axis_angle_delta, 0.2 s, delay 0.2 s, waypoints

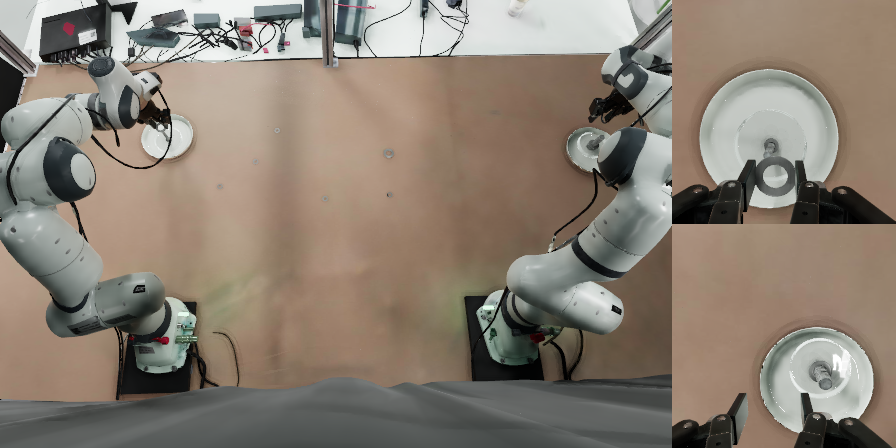R 595 -870 166, -2 1 -100, 2 -100 -1, 48. L 637 584 118, 14 0 -99, 0 -100 0, 36. Camera -143 -3 1309, 33 0 -95, -2 -100 -1

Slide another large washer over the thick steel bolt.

right position: -1.4 6.7 -0.5; rotation: -0.59 -0.41 -0.69 1.4; gripper: 4.8
left position: -3.3 -4.8 0.3; rotation: 0.20 0.33 0.92 0.8; gripper: 2.6
